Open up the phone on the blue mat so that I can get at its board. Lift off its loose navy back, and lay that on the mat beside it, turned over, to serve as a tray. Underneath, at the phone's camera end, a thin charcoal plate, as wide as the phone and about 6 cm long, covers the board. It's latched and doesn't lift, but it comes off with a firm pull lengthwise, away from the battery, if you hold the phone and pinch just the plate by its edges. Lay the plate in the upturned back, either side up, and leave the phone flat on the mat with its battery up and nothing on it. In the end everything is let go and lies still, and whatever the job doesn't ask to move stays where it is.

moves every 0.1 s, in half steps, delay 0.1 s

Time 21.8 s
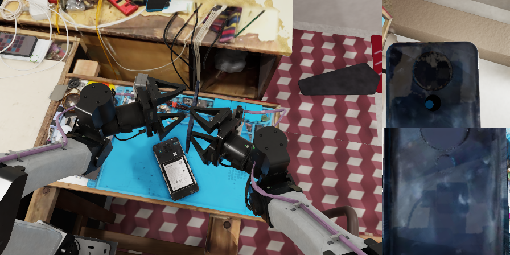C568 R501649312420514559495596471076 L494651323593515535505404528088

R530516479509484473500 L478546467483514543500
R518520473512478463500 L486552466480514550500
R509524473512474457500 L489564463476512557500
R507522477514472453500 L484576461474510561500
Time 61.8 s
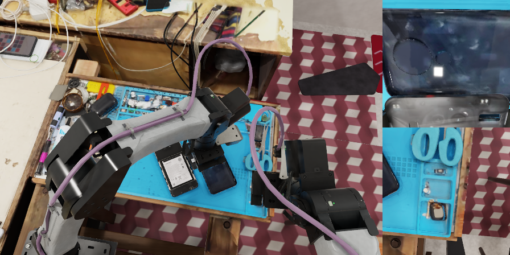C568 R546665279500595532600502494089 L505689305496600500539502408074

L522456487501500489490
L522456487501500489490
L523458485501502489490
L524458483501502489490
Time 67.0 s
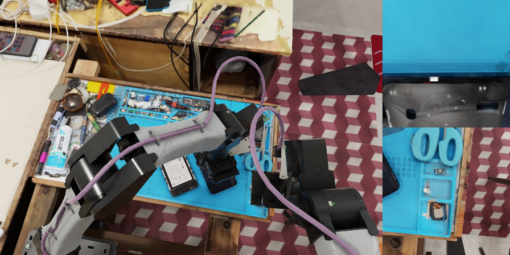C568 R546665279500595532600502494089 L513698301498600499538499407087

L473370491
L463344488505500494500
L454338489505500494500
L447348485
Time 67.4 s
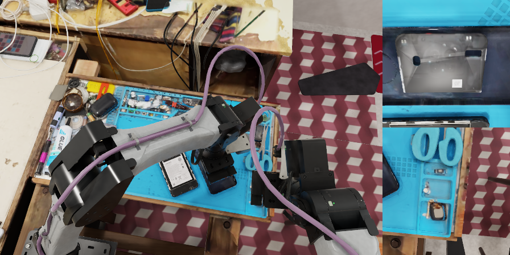C568 R546665279500595532600502494089 L509681299500600500538500407087

L442360482
L448388483
L456408485
L470436489
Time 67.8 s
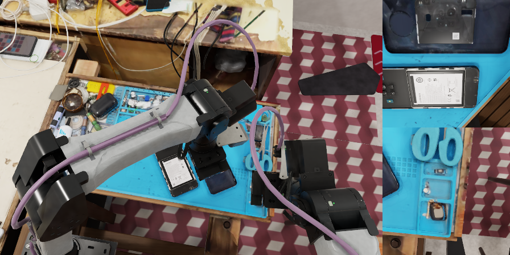C568 R546665279500595532600502494089 L503666297500600500538500408087

L480454495
L487462498
L493464501504502496500
L495464502505502494500
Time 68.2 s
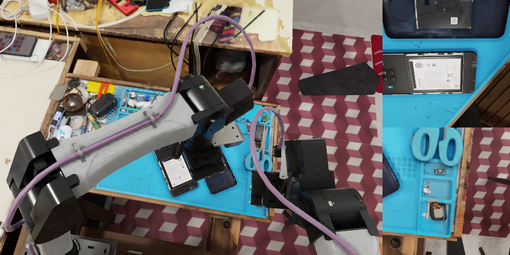C568 R546665279500595532600502494089 L501665296498600498538499408087

L496464503505502494500
L496466503504502493500
L498476504
L497490501
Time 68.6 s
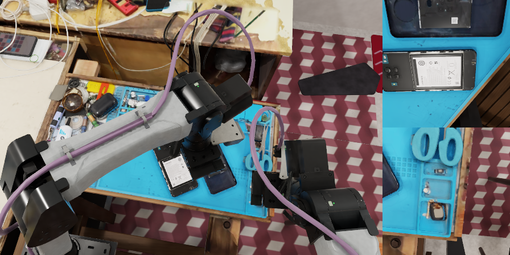C568 R546665279500595532600502494089 L501660296501600500538500407087

hold
L501504498
L501504498
L501504498
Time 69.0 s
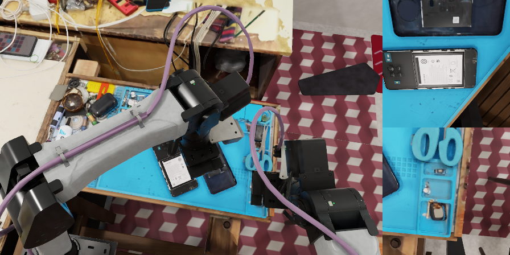C568 R546665279500595532600502494089 L501660296501600500537500407087

L501504498
L501504498
L501504498
L501504498
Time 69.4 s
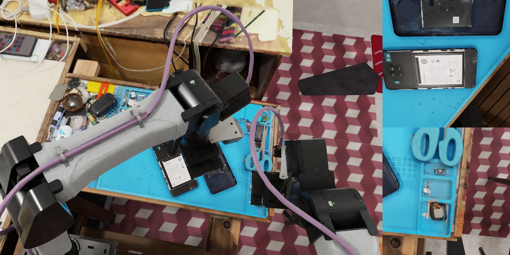C568 R546665279500595532600502494089 L501660296501600500537500407087

L500504500
L500504500
L500504500
hold
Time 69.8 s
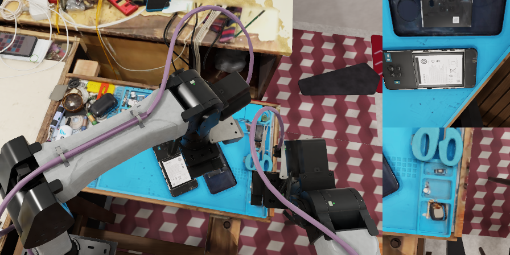C568 R546665279500595532600502494089 L501660296501600500537500407087

L500504500
hold
hold
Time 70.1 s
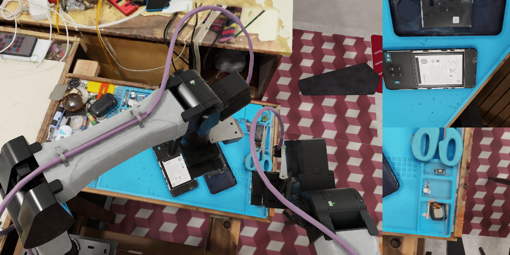C568 R546665279500595532600502494089 L501660296501600500537500407087

done
